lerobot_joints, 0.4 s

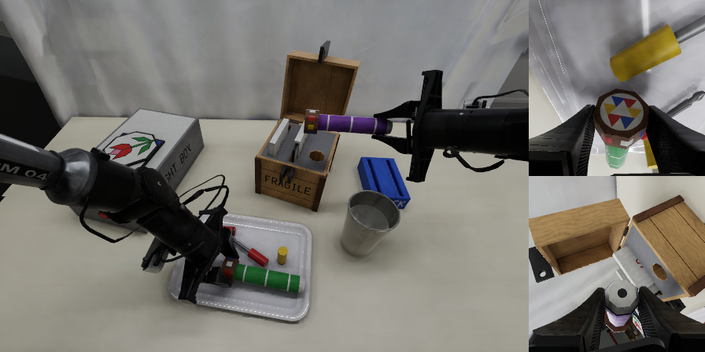R joints -10 84 -49 81 40 5, 392 -227 227, 71 52 -47, -57 2 -82, 29. L joints -34 107 -46 -55 30 -67, 216 43 34, -6 -45 -89, 98 -18 2, 44. Camera 20 -22 492, 68 0 -73, 2 -100 1
{"right_j1.pos": -10.5, "right_j2.pos": 83.9, "right_j3.pos": -48.9, "right_j4.pos": 80.9, "right_j5.pos": 39.7, "right_j6.pos": 5.1, "right_grip.pos": 29, "left_j1.pos": -34.2, "left_j2.pos": 106.9, "left_j3.pos": -45.6, "left_j4.pos": -54.6, "left_j5.pos": 29.8, "left_j6.pos": -67.0, "left_grip.pos": 45}

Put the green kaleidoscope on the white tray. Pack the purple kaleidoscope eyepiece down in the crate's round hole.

{"right_j1.pos": -10.5, "right_j2.pos": 83.9, "right_j3.pos": -48.9, "right_j4.pos": 80.9, "right_j5.pos": 39.7, "right_j6.pos": 5.1, "right_grip.pos": 0, "left_j1.pos": -34.3, "left_j2.pos": 107.3, "left_j3.pos": -45.2, "left_j4.pos": -53.9, "left_j5.pos": 30.3, "left_j6.pos": -67.7, "left_grip.pos": 3}
